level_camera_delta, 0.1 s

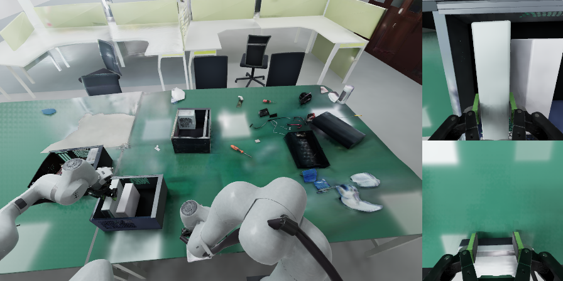R -98 1074 312, 2 100 -1, 99 -2 10, 60. L -567 934 463, 1 100 7, 100 -1 4, 45. Camera 1095, -2 73 69, 100 2 0

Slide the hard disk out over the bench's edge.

R492493494500501502499 L499499500500501501460
